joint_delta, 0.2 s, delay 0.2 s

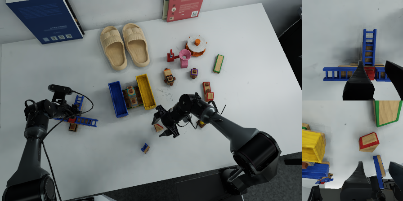R joints 25 104 -62 40 55 73, 249 -48 70, -20 52 -83, -94 -33 2, 53. L joints 4 103 -73 -10 49 30, 396 296 87, 25 -11 -96, -37 -93 1, 47. Camera 118 13 930, 29 -6 -96, -19 -98 0

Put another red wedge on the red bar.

R488484526488455542501 L500500500500500500501
